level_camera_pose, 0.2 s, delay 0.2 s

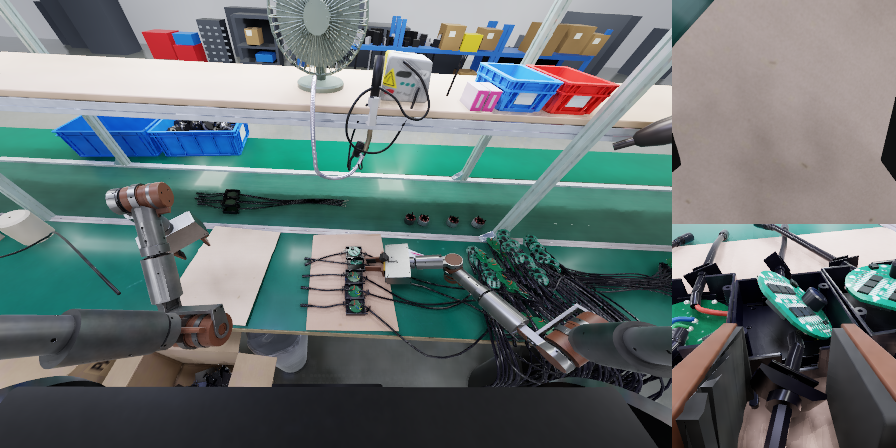R 150 692 431, -94 33 14, 16 4 99, 26. L -448 595 420, 0 97 26, 79 -16 59, 72. Base. Head 0 49. Camera 720, 3 74 67, 100 -4 0
R537673358406533514516504599026 L388649355500597526579484559072 B500500500 E500500

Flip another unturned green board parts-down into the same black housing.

R536667358409541511521522595020
